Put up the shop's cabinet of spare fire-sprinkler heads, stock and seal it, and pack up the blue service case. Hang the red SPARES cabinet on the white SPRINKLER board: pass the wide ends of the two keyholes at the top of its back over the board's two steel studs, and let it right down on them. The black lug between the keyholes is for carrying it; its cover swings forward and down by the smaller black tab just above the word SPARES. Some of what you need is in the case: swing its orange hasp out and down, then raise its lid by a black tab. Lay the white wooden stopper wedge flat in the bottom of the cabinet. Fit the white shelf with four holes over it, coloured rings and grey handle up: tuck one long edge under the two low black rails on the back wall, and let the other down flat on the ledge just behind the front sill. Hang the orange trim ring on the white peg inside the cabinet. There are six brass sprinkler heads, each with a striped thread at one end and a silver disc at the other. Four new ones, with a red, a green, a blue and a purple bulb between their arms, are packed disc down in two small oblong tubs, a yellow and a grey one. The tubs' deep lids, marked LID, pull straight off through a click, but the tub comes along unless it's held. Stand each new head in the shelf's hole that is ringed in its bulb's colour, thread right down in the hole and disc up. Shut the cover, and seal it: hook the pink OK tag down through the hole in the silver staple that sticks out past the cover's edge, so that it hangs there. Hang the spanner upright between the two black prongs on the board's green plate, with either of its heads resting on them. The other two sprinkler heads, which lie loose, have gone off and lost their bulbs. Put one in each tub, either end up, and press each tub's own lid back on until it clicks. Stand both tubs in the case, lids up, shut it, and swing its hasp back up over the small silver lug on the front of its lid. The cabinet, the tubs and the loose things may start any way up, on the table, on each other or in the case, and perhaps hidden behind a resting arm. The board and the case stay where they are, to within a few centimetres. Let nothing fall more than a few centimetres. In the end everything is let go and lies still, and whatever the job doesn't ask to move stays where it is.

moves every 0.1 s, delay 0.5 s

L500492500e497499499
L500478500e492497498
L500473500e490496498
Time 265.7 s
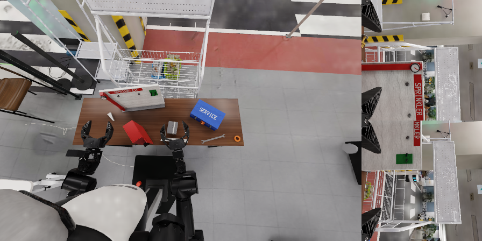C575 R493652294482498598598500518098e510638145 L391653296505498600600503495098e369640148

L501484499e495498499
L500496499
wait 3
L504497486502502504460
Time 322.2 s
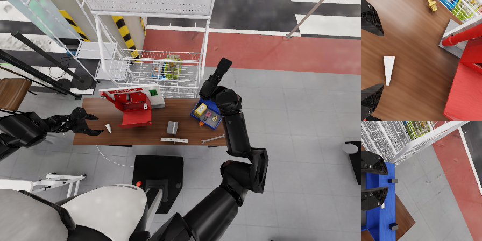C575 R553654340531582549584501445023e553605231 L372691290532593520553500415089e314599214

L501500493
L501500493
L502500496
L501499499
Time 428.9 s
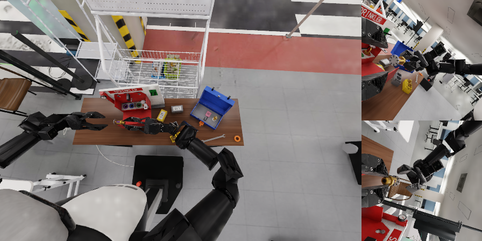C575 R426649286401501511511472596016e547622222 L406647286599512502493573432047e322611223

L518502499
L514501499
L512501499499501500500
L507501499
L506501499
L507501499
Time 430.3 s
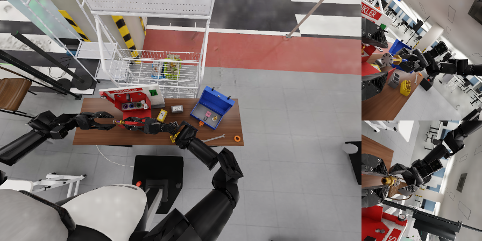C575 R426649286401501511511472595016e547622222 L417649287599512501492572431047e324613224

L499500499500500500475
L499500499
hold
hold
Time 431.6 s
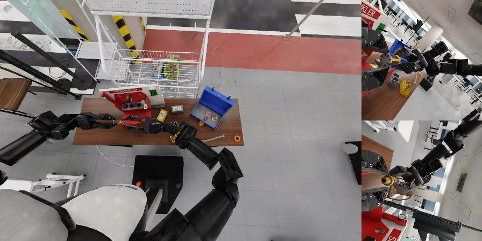C575 R426649286401501511510472595027e547622222 L417649287599512501492572431026e324613224

R512500498
R524500497
R533504497501499497500
R536506495501498494500
R529505498501499494500
R523505498503496490500 L500503506500497508490
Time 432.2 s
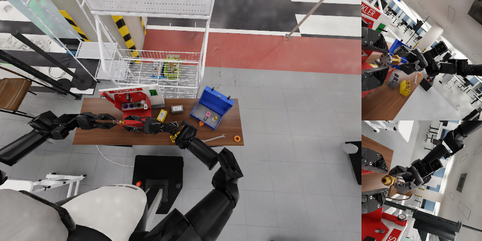C575 R428648285401501511510472595030e549621221 L417649287599512501492572431026e324613224

R521508495505493486500 L499505511500494515490
R524509498506494484500 L499500512501493517490
R524509497505494484500 L501501511501493517490
R524509497505493483500 L501501510501493517490
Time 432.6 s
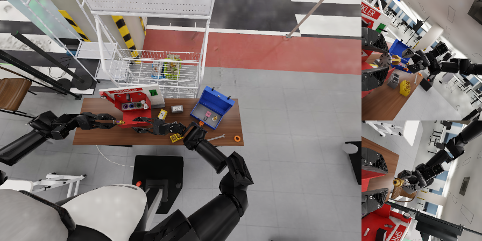C575 R441650284401507509507470595030e554616218 L417649287599512501492572431026e322611223

R524509497505493483500 L500501510501493518490
R523508497505494484500 L500500510501494518490
R523509497505494484500 L501500510501494517490
R524509496505493484500 L500501511501493517490
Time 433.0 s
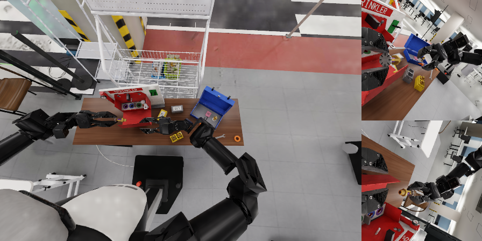C575 R450654282404528501490464593030e559608218 L416653292593536512482568429026e317604220

R524509497506493484500 L500501511501493517490
R524509497505493484500 L501501512501493517490
R523509496505493484500 L502501511501494517490
R523510496505493484500 L502501511501494517490
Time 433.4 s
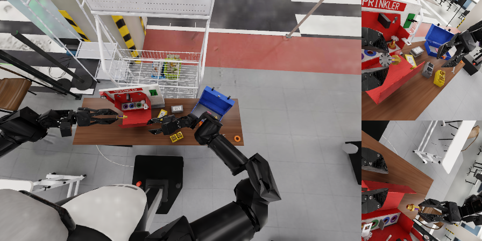C575 R460659280414551494471462588030e562602217 L415655297578559521472562427026e315597218

R523509496505493484500 L502502511501493517490
R524509496505494484500 L502502511501493517490
R524509496505494484500 L501502510501493517490
R523510495504493484500 L501503511500493517490
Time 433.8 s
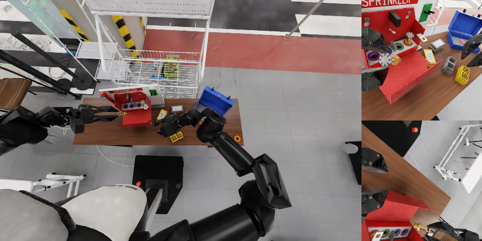C575 R470663279430571491453465581030e563597217 L414657302556578529465554423026e317597223

R523509495504493484500 L501504511500493517490
R523509496505493484500 L498504513501493518490
R523509495505493484500 L497505513500493518490
R521509495504494486500 L497504513500493517490
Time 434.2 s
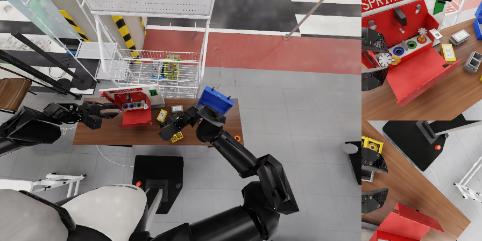C575 R480667277450586491438472573030e564594217 L413659307530589535461545419026e326599236

R517508496503495488500 L497503512501494514490
R514506496503496490500 L497503510501495511490
R506503497501498495500 L496501506501496507490
R506503497501498496500 L497499504501498502490e507489505
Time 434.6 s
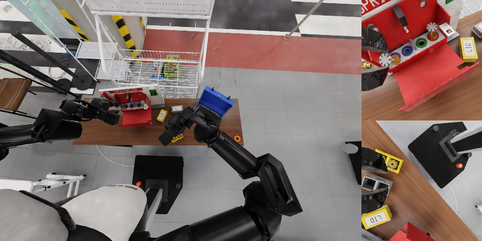C575 R491671276474596493425484564030e564593218 L413661311503593536459534415026e339597250

R509504499501498495500 L498499502e501491502
R508504497501498495500 L500498502
R507503498501498495500
R506503497501498495500
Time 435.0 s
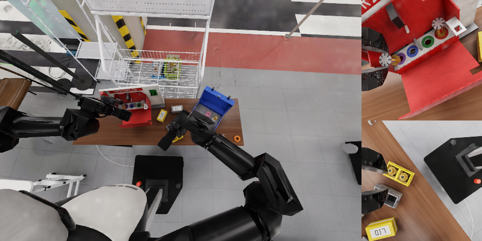C575 R496674275487599496420492559030e564593218 L412662314486592536460528413026e350593259

R506503498501498495500
R505503498501498496500
R502502499
Le501495501
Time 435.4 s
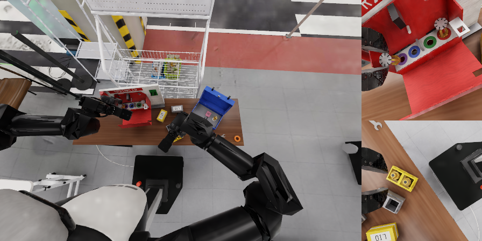C575 R499675274494600498418496557030e564593218 L412662315485592536461528412026e352591259

Le501495501
L500498501
hold
hold
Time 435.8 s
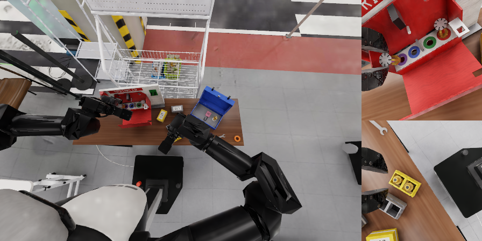C575 R501676274500600500416500555030e564593218 L412662315485592536461528412026e352590260

hold
hold
hold
hold
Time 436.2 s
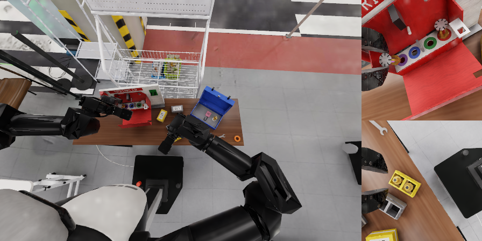C575 R501676274500600500416500555030e564593218 L412662315485592536461528412026e352590260

L501504502
L501508503501501501490
L501507501
L500505501
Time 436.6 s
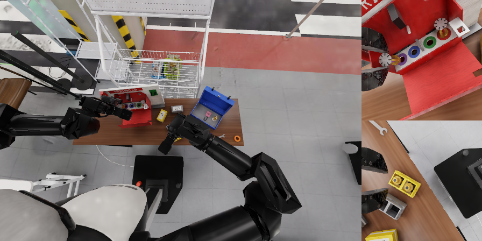C575 R501676274500600500416500555030e564593218 L412662315485592536461528412026e352590260

L500505502
L500506502
L500507502498500500490
L500507503497500500490
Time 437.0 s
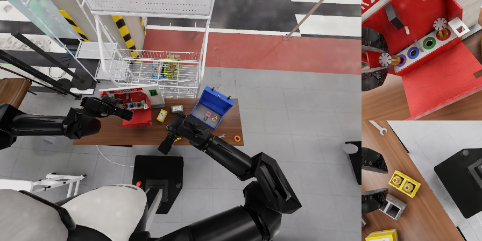C575 R501676274500600500416500555030e564593218 L412664315485592537460528413026e352590260

L500507504496500500490
L500506504496500500490
L500503502
hold
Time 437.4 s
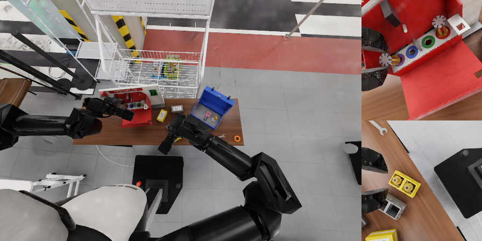C575 R501676274500600500416500555030e564593218 L412666316485592536459528413026e353591260

hold
hold
L500501500500500500514
L500501500500500500505
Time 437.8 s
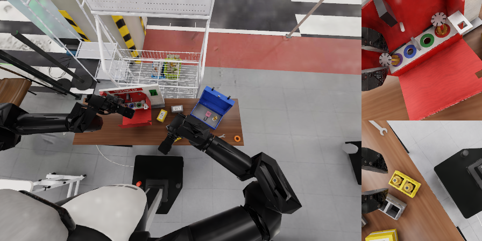C575 R501676274500600500416500555030e564593218 L412668317485594532459524412026e353592260

hold
hold
hold
hold
L500489495
